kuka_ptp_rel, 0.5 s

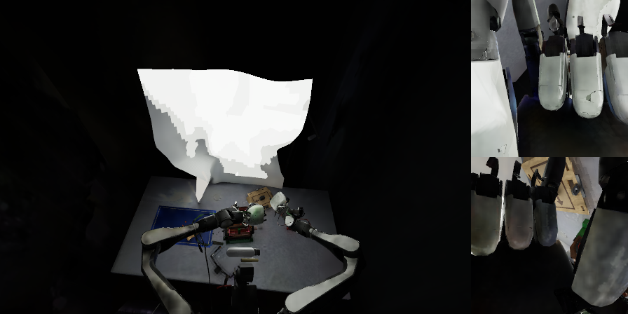R joints -35 -58 64 -115 -22 27, 499 -280 78, 0 0 -100, -93 -36 0, 40, tips 43 105 70, 46 38 77, 26 76 6, 41 75 -7, 54 72 -21. L joints 6 -79 58 168 -20 -52, 432 -72 173, 2 2 -100, 10 -99 -2, 13, tips 45 -90 66, 44 -51 67, 25 -71 7, 30 -78 -18, 50 -69 -22. Camera -42 23 1209, 64 -3 -77, -3 -100 1

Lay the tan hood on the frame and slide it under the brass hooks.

R: PTP_REL {A1 5.26, A2 -6.31, A3 5.24, A4 12.89, A5 0.53, A6 -14.32}
R: GRIP(37.4)
L: PTP_REL {A1 -1.29, A2 5.84, A3 -0.59, A4 -21.78, A5 -9.73, A6 20.78}
L: GRIP(29.8)
L: SET_thumb({thumb_x -0.2, thumb_y -4.5, thumb_z 1.4})
L: SET_index({index_x 0.2, index_y 4.2, index_z 1.6})
